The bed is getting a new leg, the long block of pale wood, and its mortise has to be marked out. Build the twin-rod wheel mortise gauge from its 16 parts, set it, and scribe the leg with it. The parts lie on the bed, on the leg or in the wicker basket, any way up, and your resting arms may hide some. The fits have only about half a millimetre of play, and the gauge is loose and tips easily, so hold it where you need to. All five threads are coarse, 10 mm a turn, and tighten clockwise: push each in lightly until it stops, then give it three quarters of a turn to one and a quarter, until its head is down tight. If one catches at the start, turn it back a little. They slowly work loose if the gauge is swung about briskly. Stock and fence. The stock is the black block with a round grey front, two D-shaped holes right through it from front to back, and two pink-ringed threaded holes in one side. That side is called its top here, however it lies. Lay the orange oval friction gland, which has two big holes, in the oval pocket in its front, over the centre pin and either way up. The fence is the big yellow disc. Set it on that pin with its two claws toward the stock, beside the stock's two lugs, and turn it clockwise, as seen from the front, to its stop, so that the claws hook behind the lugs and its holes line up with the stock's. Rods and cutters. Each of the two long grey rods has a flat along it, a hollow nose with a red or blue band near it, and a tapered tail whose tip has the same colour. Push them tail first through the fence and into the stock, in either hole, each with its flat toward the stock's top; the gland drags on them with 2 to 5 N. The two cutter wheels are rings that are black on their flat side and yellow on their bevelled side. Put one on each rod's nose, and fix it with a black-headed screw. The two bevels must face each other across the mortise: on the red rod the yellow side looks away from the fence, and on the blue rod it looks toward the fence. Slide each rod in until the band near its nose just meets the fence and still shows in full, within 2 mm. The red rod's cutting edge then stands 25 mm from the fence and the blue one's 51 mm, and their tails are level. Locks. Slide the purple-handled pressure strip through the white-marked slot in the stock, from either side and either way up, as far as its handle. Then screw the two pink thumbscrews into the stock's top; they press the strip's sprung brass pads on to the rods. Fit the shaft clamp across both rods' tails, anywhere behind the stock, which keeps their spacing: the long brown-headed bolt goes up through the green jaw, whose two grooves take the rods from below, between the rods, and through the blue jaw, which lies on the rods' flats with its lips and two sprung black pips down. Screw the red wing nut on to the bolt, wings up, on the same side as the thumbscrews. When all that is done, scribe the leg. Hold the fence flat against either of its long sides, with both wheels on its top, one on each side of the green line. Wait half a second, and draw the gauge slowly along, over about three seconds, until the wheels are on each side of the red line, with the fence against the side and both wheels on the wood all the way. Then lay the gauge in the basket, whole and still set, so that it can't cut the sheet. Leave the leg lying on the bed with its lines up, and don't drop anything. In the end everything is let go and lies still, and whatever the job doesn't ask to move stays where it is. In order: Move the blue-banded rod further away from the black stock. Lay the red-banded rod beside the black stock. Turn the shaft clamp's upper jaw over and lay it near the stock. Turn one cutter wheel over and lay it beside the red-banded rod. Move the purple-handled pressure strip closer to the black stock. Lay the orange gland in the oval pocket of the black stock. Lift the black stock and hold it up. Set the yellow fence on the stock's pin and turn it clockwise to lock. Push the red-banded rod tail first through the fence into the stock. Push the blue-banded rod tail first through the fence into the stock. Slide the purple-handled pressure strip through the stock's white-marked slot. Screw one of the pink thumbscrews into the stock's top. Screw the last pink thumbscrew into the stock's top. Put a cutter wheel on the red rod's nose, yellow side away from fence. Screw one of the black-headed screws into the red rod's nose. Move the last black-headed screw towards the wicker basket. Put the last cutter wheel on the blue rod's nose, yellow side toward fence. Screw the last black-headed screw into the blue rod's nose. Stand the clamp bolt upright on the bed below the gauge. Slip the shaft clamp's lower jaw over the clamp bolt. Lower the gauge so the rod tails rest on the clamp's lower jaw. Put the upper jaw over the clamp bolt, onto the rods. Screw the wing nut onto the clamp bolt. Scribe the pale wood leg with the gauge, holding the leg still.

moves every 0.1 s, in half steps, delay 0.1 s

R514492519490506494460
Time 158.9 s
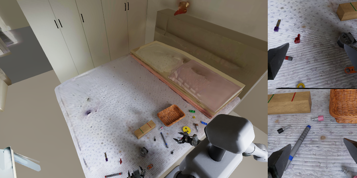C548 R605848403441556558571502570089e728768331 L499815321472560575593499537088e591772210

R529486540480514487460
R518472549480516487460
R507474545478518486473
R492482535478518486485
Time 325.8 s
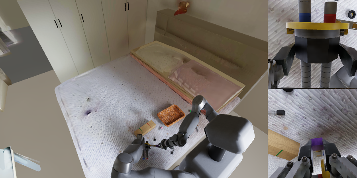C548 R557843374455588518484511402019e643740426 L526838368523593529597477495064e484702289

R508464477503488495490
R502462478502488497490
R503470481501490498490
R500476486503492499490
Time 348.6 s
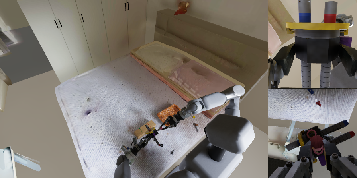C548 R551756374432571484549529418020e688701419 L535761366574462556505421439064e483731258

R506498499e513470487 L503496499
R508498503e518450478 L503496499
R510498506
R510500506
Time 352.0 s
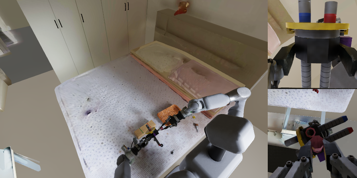C548 R551756373424559473551528419020e698702414 L536760366574461555505421438064e483731258

R497502498
R497502498
R495502497
R495502497
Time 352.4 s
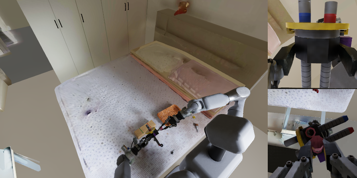C548 R550756373424559473551528419020e696702415 L536760366574461555505421438064e483731258

R497502498
hold
R500500500
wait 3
R499504502501500498490
R501508503502500497490
R502504501510504485490
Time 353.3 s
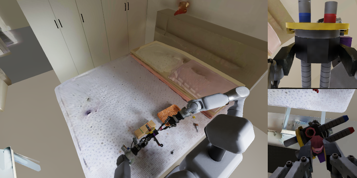C548 R550757373424559473551528419020e695701415 L535761366574462556505421439064e483731258

R503500499515508476490
R500492500520508472490 L501492498
R498492499521508471490e430400487 L501492498
R497490498522506473490e427388473 L501492498
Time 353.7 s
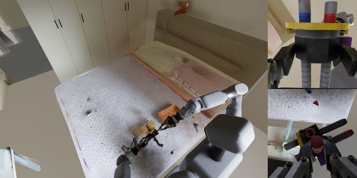C548 R550756373434573483551526418020e686691415 L535761367574462556506421439064e483731258

R498490499520506475490 L501494498
R500494500515506481490 L500496500
R496496500508502491490e476438463 L500496500
R494500501e490452468
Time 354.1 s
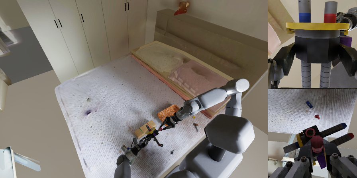C548 R549755371445583493552527419020e674673410 L536761366574461555505421438064e483731258

R496502502
R496502500
R494502498e491462469
R492502497e490454460
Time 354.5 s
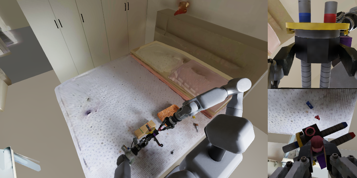C548 R548755370446584493552527419020e671667406 L536760366574461555505421438064e483731258

hold
hold
hold
hold
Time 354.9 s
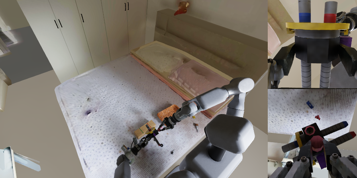C548 R547755370446584494552527419020e670662402 L535760366574461555505421438064e483731258

R502500501500500500514
R500500500500500500513
R500500500502500501511
hold
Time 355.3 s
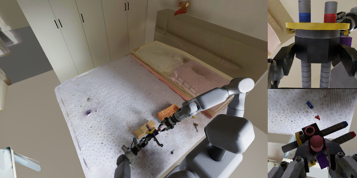C548 R547755371446584494551527419030e670662402 L535760366574461555505421438064e483731258

hold
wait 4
R500498500493496512500
R500498500485492524500
R506506502480492525500e565554525
